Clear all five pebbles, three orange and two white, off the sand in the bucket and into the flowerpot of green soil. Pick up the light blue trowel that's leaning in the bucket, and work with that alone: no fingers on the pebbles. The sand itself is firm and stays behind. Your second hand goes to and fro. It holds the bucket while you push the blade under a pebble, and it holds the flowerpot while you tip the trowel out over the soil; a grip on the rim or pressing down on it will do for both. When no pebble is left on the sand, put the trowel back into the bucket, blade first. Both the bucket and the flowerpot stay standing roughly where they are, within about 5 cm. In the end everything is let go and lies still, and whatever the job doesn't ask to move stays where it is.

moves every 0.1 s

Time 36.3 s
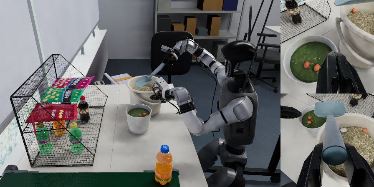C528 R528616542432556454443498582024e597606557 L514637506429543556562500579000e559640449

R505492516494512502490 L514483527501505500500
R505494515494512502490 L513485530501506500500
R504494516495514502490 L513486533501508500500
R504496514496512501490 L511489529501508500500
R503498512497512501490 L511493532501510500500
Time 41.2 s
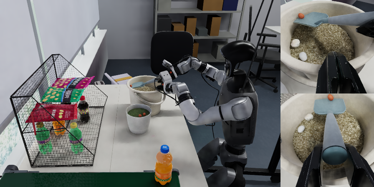C528 R525639554411545491494507600024e608628558 L524639535448538577583498556000e559635460

R505487500505497522490 L501513497496500498500
R506481500505497522490 L501513497496500498500
R508475500505497522490 L501513497496500498500
R506477499504497516490 L501513497496500498500
R503484498503498509490 L501513497496500498500
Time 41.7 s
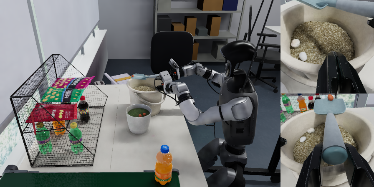C528 R528633556403521490490501600024e616636556 L524639535448538577583498556000e559635460

R501492497502498503490 L501513497496500498500
R501497496 L501513497496500498500
R501498496 L501513497496500498500
R501498497 L501513497496500498500
R501498497 L501513497496500498500
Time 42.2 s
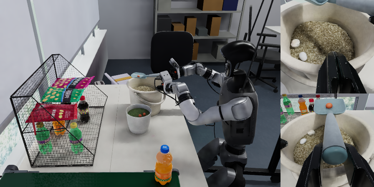C528 R528633555402520490490500599024e616636556 L524639535448538577583498556000e559635460

R501498497 L501513497496500498500
R501498497 L501513497496500498500
R501498497 L501513497496500498500
R501498497 L501513497496500498500
R501498498 L501513497496500498500
R501498498 L501513497496500498500
R501499498 L501513497496500498500
R501499498 L501513497496500498500
R501499498 L501513497496500498500
R501500498 L501513497496500498500
R501500498 L501513497496500498500
R501500498 L501513497496500498500
R501500498 L501513497496500498500
R501499498 L500499493496499498500
